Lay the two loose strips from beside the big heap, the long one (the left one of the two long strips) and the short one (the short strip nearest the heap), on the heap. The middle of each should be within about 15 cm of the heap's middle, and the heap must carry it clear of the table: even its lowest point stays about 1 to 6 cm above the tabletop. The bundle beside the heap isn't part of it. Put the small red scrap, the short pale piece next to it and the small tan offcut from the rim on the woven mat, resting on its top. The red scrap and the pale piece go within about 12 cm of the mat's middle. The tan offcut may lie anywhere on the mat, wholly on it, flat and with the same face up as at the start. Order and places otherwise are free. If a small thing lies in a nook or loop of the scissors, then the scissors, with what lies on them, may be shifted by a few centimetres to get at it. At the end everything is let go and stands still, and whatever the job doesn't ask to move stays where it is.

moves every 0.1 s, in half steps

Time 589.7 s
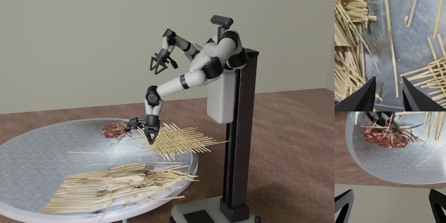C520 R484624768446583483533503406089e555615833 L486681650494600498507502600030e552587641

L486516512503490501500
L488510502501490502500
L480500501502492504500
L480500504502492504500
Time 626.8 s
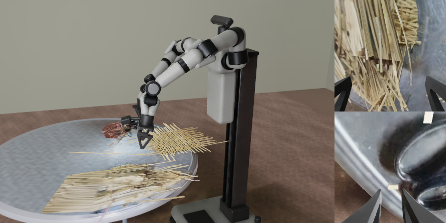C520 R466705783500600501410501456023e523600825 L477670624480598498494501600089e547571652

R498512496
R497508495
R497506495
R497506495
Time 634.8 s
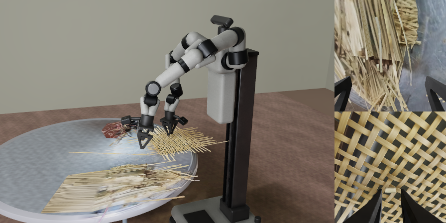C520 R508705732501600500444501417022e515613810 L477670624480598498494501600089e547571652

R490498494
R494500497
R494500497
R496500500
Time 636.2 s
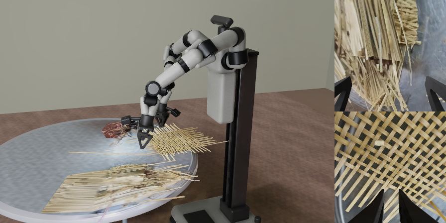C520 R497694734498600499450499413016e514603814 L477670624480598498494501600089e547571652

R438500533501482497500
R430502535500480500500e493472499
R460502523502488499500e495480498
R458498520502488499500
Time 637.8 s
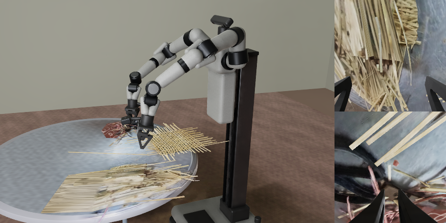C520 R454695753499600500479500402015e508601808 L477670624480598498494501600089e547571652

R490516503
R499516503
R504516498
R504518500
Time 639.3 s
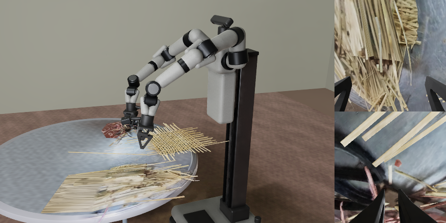C520 R453700754499600500480500402015e507605806 L477670624480598498494501600089e547571652

hold
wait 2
R504510500
R507518501
R507524501
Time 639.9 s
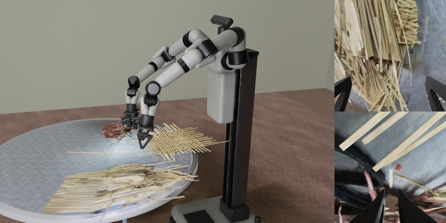C520 R453702754500600500480500402015e507606806 L477670624480598498494501600089e547571652

R503524501
R500520500
R499516498
R500512500
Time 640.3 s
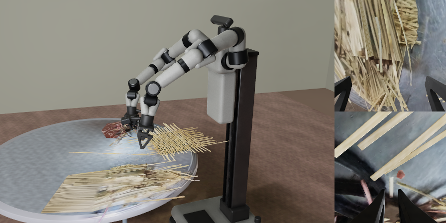C520 R454706754500600500480500402015e507608805 L477670624480598498494501600089e547571652

R500508500
R500506500
R500506500
R500506500500500500495
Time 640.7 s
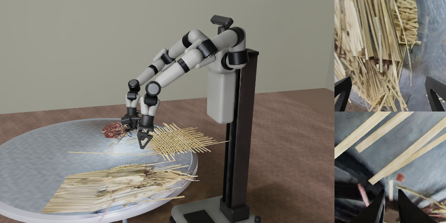C520 R454707753500600500480500402014e507609804 L477670624480598498494501600089e547571652

R498502501501500502495
R499502503501500502495
R502502504502500499495
R502502504502500499495
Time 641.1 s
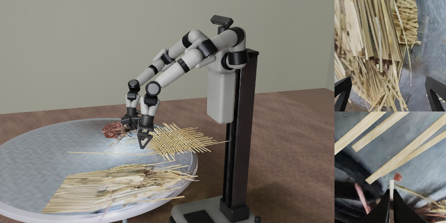C520 R453707753499600499480499402004e507609804 L477670624480598498494501600089e547571652

R502502504
R500502504
hold
R502498504500500500509
R499492503
R500486500
R499480498
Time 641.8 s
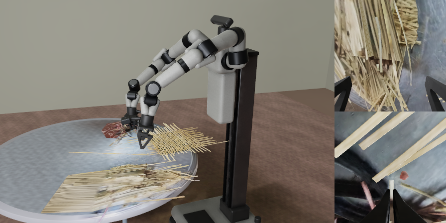C520 R454707755500600500480500402004e507608805 L477670624480598498494501600089e547571652

R502466492
R500454491
R500442487
R504436486
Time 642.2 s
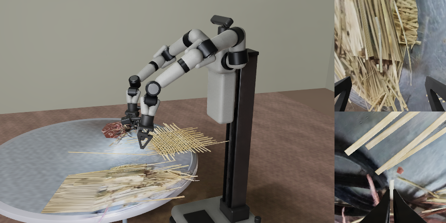C520 R455699753500600500480500402004e507604807 L477670624480598498494501600089e547571652

R505456488
R497478495
R496492497
R498494496
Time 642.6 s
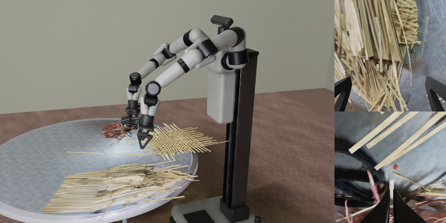C520 R456696753500600500481500402004e508601808 L477670624480598498494501600089e547571652

R498494496
R498494496
R498494496
R498496496
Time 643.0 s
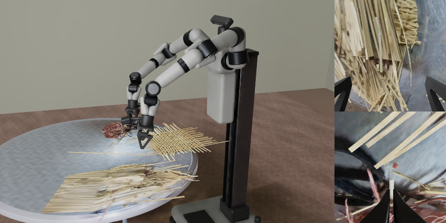C520 R456695752499600500480500402004e508601808 L477670624480598498494501600089e547571652

hold
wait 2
R524500481500498500500
R548500463500494500500
R548500463499492498500
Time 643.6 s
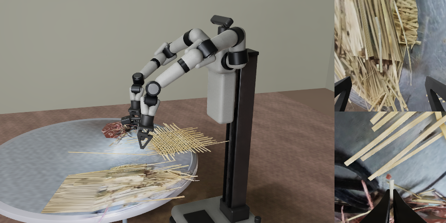C520 R462695748500600500483500401004e509600809 L477670624480598498494501600089e547571652

R544498468500494500500
R544498468501496502500
R558500456500490500500
R557502458500490500500
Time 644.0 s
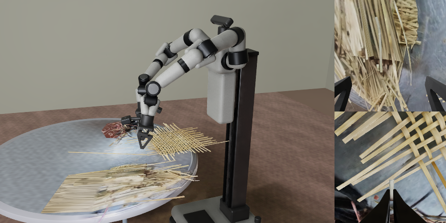C520 R471695741500600500487500401004e509601809 L477670624480598498494501600089e547571652

R556500457501490502500
R557500454500488500500
R556500452498488501500
R554500453499490503500
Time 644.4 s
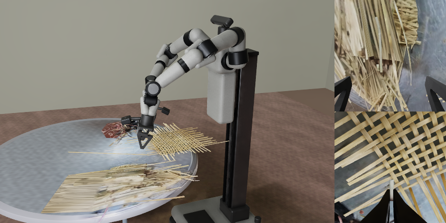C520 R481695733500600500493500400004e509602808 L477670624480598498494501600089e547571652

R558502456500490500500
R559502453500492500500
R559502453498494501500
R552502461497494499500
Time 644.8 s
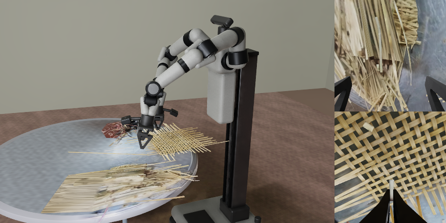C520 R493694724499600500499500400004e508606805 L477670624480598498494501600089e547571652

R542512469
R533520473
R536520474
R530524480
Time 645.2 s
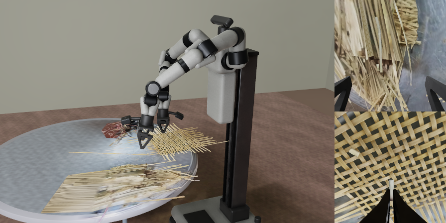C520 R500697719500600500500500400004e508610803 L477670624480598498494501600089e547571652

R513524486
R511526492
R507524496
R505518497
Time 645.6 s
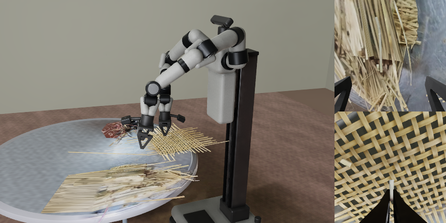C520 R502700718500600500500500400004e508613801 L477670624480598498494501600089e547571652

R503516496
R501518497
R503518496
R503518496
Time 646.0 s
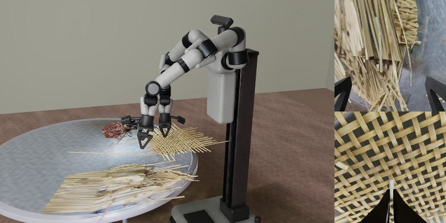C520 R502703718499600500500500400004e508614801 L477670624480598498494501600089e547571652

R504516498
R502512499500498500514
R502508499500498500513
R501506497498498501508e505512502
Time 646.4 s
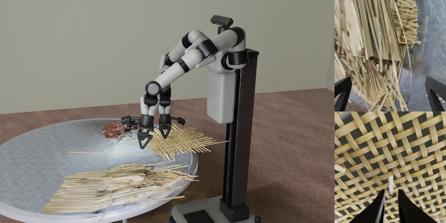C520 R502704717499600500500500400015e508615800 L477670624480598498494501600089e547571652

R502506499e506512503
R504506498
hold
hold
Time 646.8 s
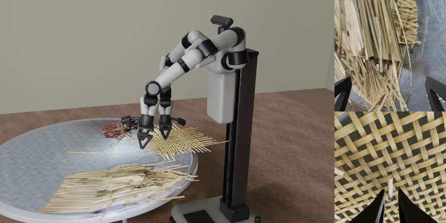C520 R502705717499600500500500400015e509616800 L477670624480598498494501600089e547571652

hold
hold
hold
hold
R496470505
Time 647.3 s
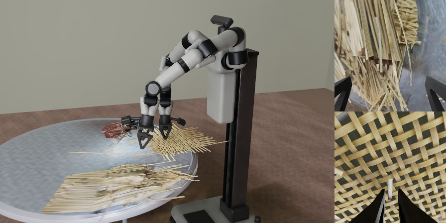C520 R502704717499600499501499400015e509615801 L477670624480598498494501600089e547571652

R492440506
R466442525502502499509
R438462537501502502509
R437480547504502503505
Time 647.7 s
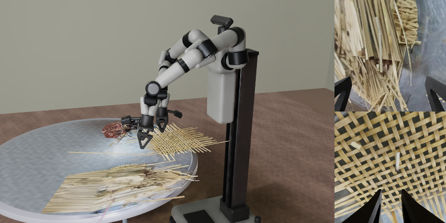C520 R496695721500600499501499400023e509609805 L477670624480598498494501600089e547571652

R441492547
R439496546
R433498549
R433500549
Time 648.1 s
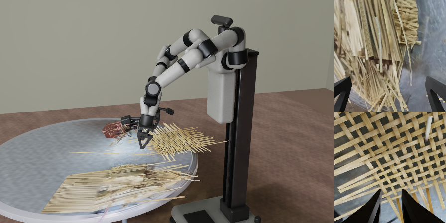C520 R485694730500600500502500400023e509604807 L477670624480598498494501600089e547571652

R434500546
R434498546
R435496548
R434496546
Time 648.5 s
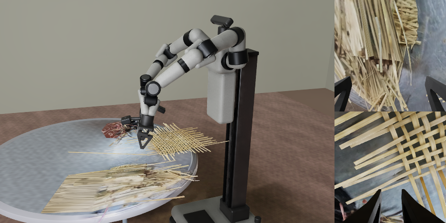C520 R473695739500600500502501400023e509602808 L477670624480598498494501600089e547571652

R444496539
R448498534
R455498531
R456500528
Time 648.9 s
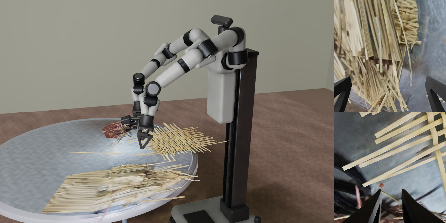C520 R464695747500600501501501400023e508601808 L477670624480598498494501600089e547571652

R466506518
R474510511
R480512509
R484514508
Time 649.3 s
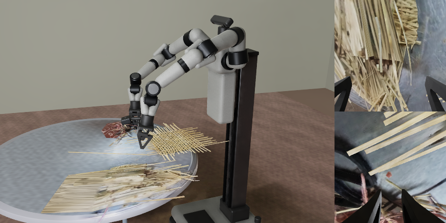C520 R459696749499600501501501400023e507602807 L477670624480598498494501600089e547571652

R491512505
R496510502
R497512499
R496514502
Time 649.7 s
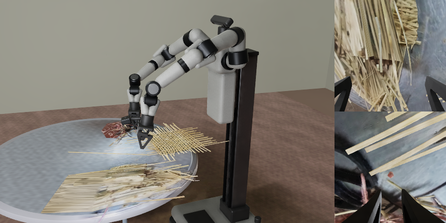C520 R458698750499600501501501400023e507604806 L477670624480598498494501600089e547571652

R496516502
R498514501
R497510499
R497506499
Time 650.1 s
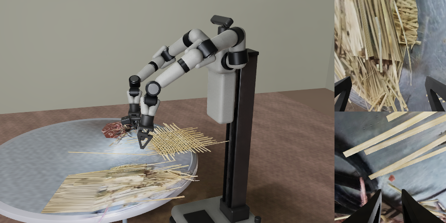C520 R458700750499600501501501400023e507605805 L477670624480598498494501600089e547571652

R497502499
hold
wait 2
R501510502
R504518500
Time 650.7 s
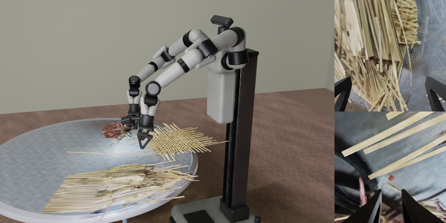C520 R458701750499600500501500400023e507606805 L477670624480598498494501600089e547571652

R504524500
R502526499
R500522500
R500518500
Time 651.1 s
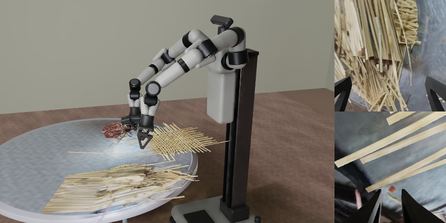C520 R458705750500600501501501400023e507608804 L477670624480598498494501600089e547571652

R501510497
R500506500
R502506499
R504508498
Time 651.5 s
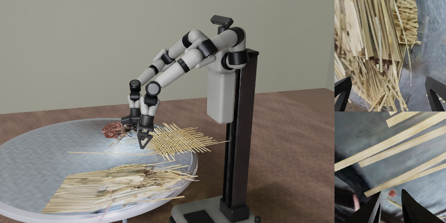C520 R459707750500600500501500400023e507609804 L477670624480598498494501600089e547571652

R502506499498502501495
R502504499498502501495
R502504499500502500495
R501504502500502500495
